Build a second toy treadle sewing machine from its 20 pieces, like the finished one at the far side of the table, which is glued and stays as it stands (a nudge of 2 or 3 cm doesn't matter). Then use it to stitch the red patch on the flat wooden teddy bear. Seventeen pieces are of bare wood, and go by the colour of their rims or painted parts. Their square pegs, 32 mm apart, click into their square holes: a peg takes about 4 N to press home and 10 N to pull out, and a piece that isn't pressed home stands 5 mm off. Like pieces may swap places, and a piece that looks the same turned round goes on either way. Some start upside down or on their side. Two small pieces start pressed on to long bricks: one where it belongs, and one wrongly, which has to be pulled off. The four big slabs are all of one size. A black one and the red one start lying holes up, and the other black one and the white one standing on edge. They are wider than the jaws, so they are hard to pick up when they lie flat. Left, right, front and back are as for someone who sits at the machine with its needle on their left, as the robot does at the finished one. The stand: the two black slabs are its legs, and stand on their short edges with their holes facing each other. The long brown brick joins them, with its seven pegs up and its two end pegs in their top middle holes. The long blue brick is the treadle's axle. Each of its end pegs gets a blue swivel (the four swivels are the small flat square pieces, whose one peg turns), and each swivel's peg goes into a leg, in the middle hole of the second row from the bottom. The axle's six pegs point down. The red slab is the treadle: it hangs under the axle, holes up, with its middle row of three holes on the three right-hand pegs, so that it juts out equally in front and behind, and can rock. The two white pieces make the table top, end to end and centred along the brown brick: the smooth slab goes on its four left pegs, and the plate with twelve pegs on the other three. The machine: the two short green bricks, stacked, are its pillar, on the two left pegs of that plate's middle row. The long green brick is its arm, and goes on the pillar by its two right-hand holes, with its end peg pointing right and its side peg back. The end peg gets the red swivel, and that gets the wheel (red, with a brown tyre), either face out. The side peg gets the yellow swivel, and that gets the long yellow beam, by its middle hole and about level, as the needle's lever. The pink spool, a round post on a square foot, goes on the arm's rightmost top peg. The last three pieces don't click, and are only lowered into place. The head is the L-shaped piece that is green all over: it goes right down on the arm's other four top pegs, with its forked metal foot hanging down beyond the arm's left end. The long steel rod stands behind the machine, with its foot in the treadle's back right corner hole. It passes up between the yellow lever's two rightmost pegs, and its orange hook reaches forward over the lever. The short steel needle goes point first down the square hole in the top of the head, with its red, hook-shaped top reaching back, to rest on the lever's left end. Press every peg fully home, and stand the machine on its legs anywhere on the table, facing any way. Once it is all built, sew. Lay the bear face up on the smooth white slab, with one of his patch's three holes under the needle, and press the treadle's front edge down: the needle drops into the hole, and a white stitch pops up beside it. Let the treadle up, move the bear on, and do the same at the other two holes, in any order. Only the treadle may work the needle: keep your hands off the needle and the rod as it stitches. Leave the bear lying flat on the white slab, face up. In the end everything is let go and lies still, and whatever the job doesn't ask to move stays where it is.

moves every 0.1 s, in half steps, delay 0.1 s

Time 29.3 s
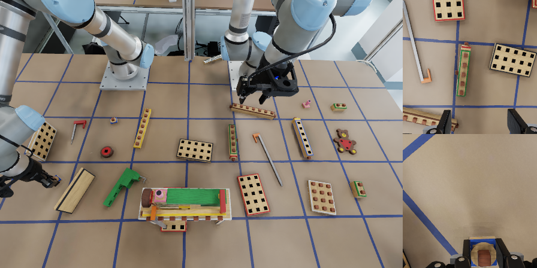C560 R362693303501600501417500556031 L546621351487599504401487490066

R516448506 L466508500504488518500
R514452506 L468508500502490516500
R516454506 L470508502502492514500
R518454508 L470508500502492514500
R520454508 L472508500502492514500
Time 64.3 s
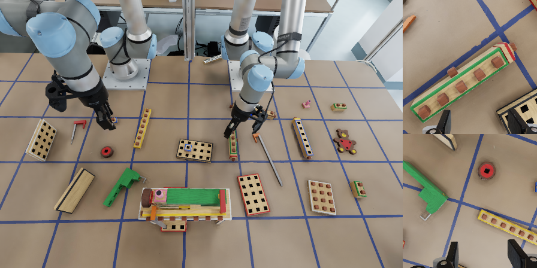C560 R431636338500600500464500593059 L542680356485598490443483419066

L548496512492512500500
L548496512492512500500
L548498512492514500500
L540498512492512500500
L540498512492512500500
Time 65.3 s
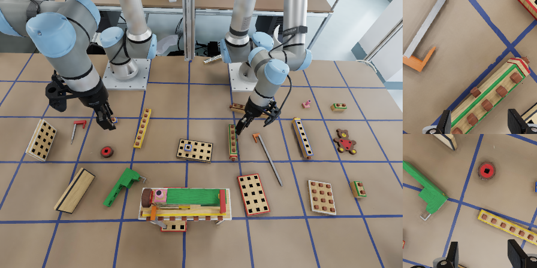C560 R431636338500600500464500593059 L555680359483597484434477429066

L548498512490512498500
L540498510492510500500
L540498510492512498500
L540498512492512498500
L544498512492512498500
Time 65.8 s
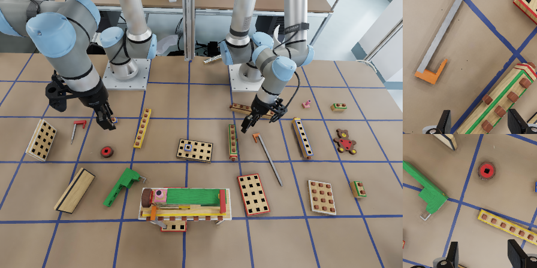C560 R431636338500600500464500593059 L562679361483597481429475434066

L546498512490512496500
L548498512490512496500
L548498512490512496500
L548496514490512496500
L540498512492512498500
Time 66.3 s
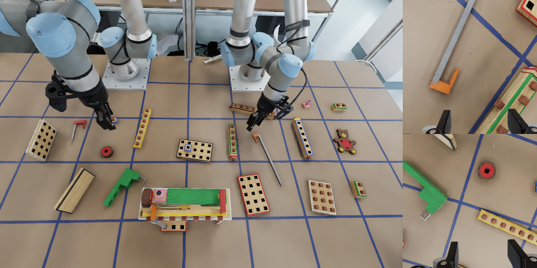C560 R431636338500600500464500593059 L569679362483596477425473440066

L540498512492512496500
L542498512492512496500
L544498512492512496500
L546498512490512496500
L548498512490512494500
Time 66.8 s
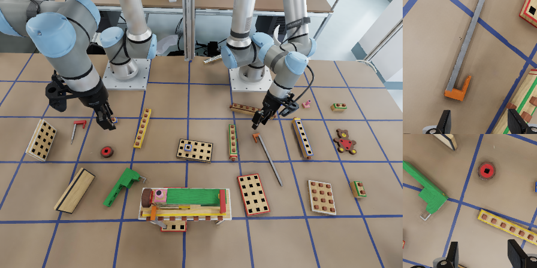C560 R431636338500600500464500593059 L575679364484595475421472446066

L548498512490512494500
L548496512490512494500
L540498510492510496500
L540498510492510494500
L540498512492510494500
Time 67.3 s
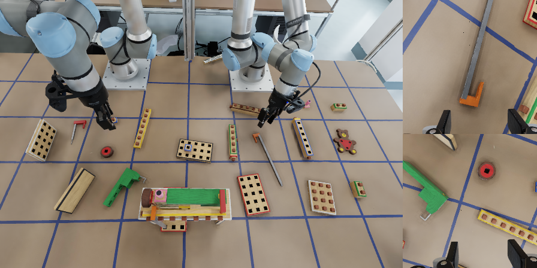C560 R431636338500600500464500593059 L582679366484594471417472452066

L544498512490512494500
L546498512490512492500
L548498512490512492500
L548498512490512492500
L548498514490512492500
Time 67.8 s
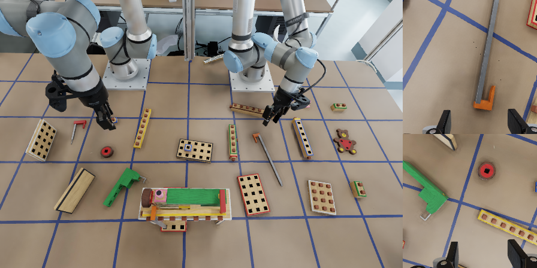C560 R431636338500600500464500593059 L589678367486594468413473459066

L540498512492510494500
L540498512492510494500
L542498512492510492500
L544498512492512492500
L546498512492512490500
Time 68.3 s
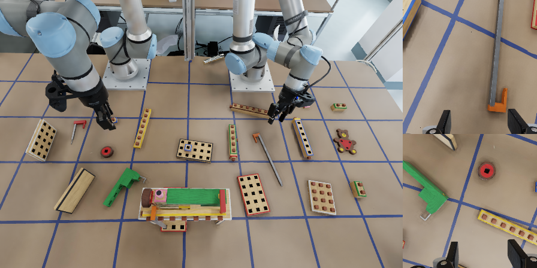C560 R431636338500600500464500593059 L595678369487593464410474465066

L546498512492512490500
L548498512492512490500
L548498512492512490500
L540498512492510492500
L540498512492510492500
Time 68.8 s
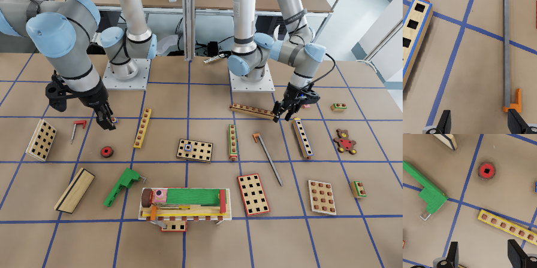C560 R431636338500600500464500593059 L602678371489592461407477472066

L540498512492510490500
L544498512492510490500
L546498512492512488500
L548498512492512488500
L548498512492512488500
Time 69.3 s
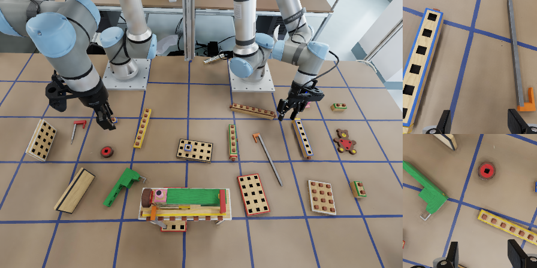C560 R431636338500600500464500593059 L609678372492591458404481478066

L548498512492512488500
L538498510494508490500
L538498510494508490500
L538498510494508490500
L542498510494510488500
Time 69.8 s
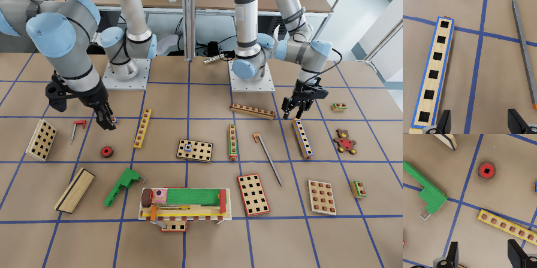C560 R431636338500600500464500593059 L614677374494589456403485483066

L544500512494510488500
L544500512494510488500
L542500510494510488500
L540500510496510490500
L536500510496508490500
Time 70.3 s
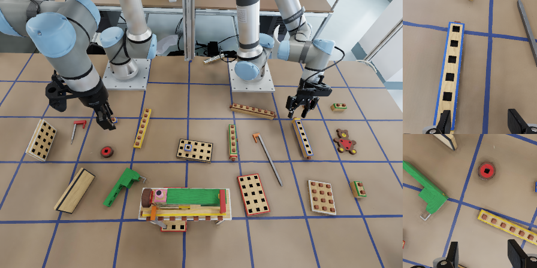C560 R431636338500600500464500593059 L622677375497588453401491489066

L526500508498506492500
L524504504498506494500
L520508500498504494500
L518512498498504494500
L518512498498504494500
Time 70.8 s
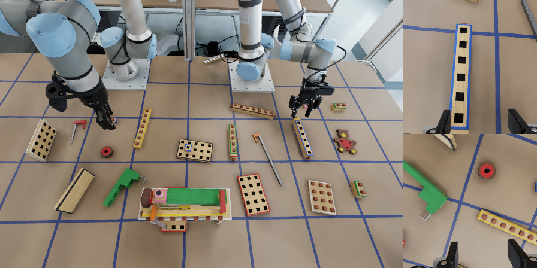C560 R431636338500600500464500593059 L626678376499588452400495492066

L516512498498504496500
L516512498
L514512498498502496500
L512510498
L512510498
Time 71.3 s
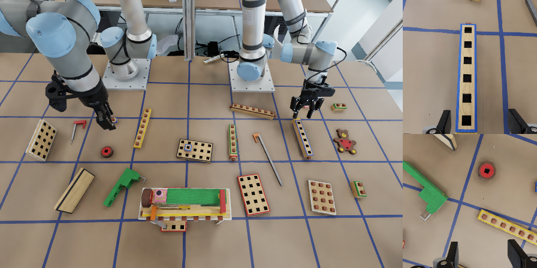C560 R431636338500600500464500593059 L628679376500587451400497494066

L510508498498502496500
L508508498
L508506500
L506506500
L506506500
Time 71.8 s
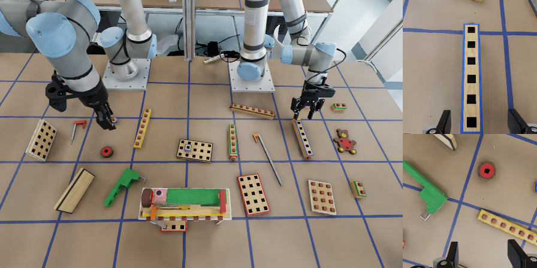C560 R431636338500600500464500593059 L629680375501587451400498494066

L506506500500502498500
L506506500
L506506498
L508506498
L508504498498502498500
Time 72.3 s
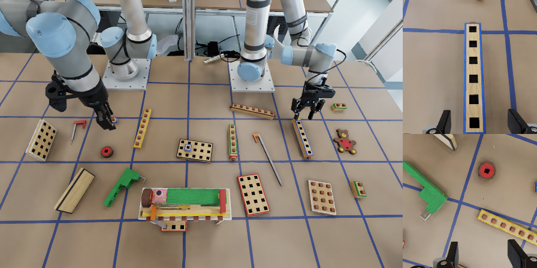C560 R431636338500600500464500593059 L630681375501587451400499495066

L508504500
L508504500
L506504500
L504504500
hold
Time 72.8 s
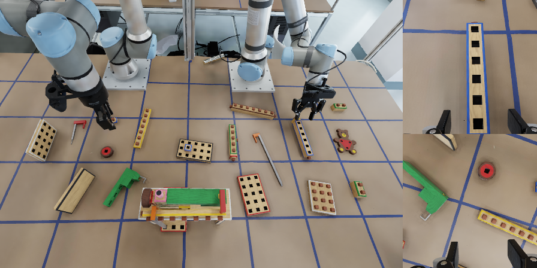C560 R431636338500600500464500593059 L631682375502587450400500496066

hold
hold
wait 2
L498510494
L498518490
L496524486
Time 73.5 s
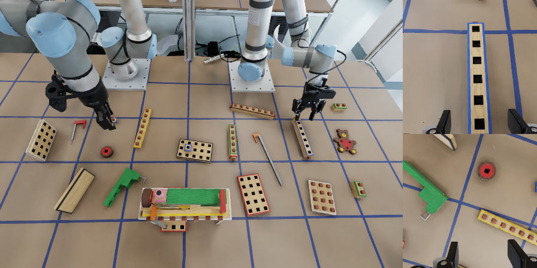C560 R431636338500600500464500593059 L632683375502586450400500496066

L496524486
L498526486
L498524486
L498524486
L498522488
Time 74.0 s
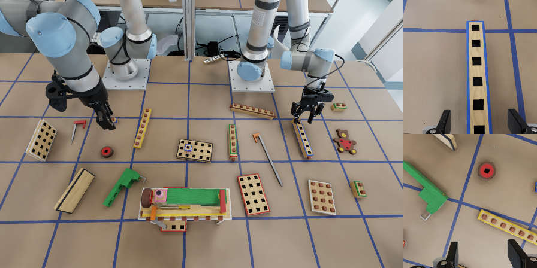C560 R431636338500600500464500593059 L631686373502586450400500496066

L500522488
L500520490
L500518490
L500516490
L500514492
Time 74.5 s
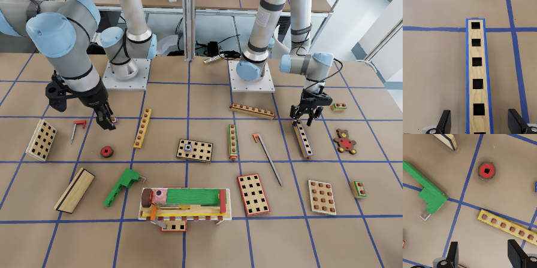C560 R431636338500600500464500593059 L631689371502586450400500496066

L500512492
L500510492
L500510494
L500508494
L502508494
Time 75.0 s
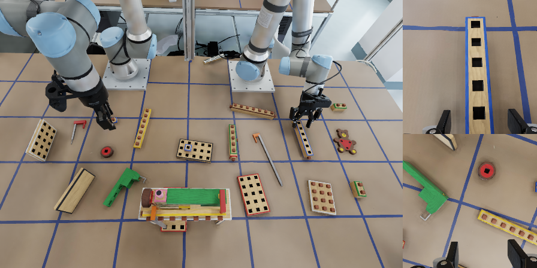C560 R431636338500600500464500593059 L631691370502586450400499496066

L502508494
L502508494
L500508494
L500506496
L500506496
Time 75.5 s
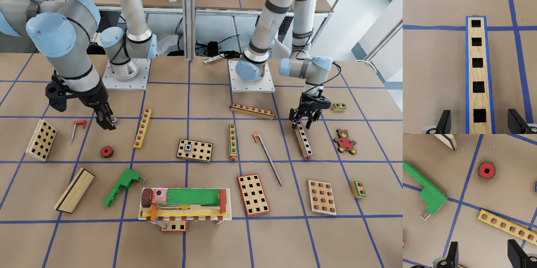C560 R431636338500600500464500593059 L631692369502586450400499496066

L500506496
L500506496
L502506494
L502508494
L502506496
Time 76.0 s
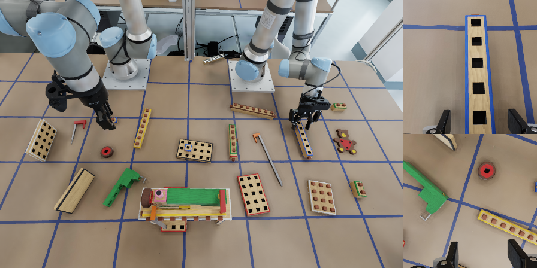C560 R431636338500600500464500593059 L631693369502586450400499496066

L500504496
hold
L500500498502500498460
L500500500502500498460
L500500500500500498460
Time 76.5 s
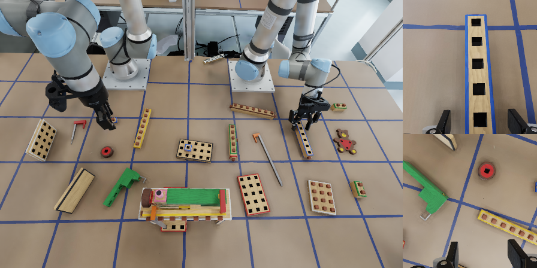C560 R431636338500600500464500593059 L631694368502587450400500496066

hold
L500500500500500500460
L500500500500500500461
L500502500500500500468
L500502500500500500468
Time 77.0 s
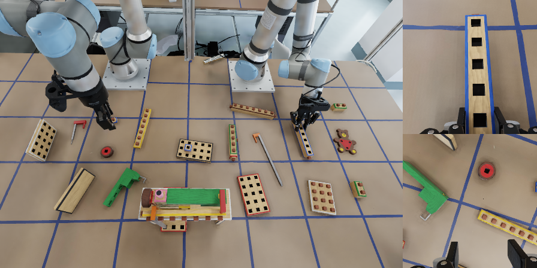C560 R431636338500600500464500593059 L632694368503587450400501496033

L500502500500500500468
hold
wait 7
L498482500
L498462500
L490458492500504502490
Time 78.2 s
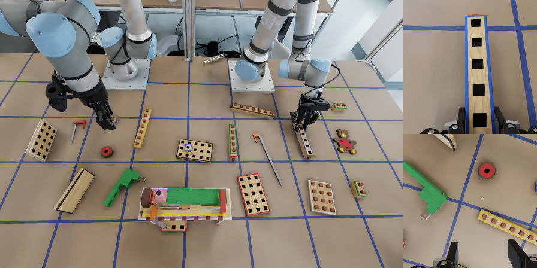C560 R431636338500600500464500593059 L631693368502587450400500496032

L486458482500510500490
L478466474500514500490
L474472468500516500490
L472474466500518500490
L472478466500518500490
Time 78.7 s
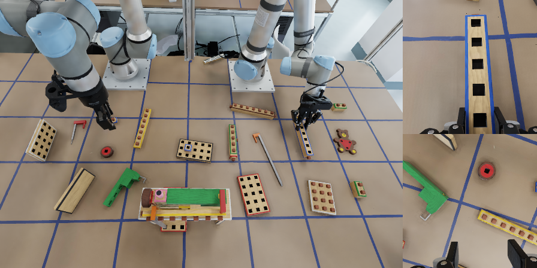C560 R431636338500600500464500593059 L628688365499587450400500502032

L470482466500518500490
L470486464498518500490
L468488464498520500490
L468490462498520500490
L468492462500520500490
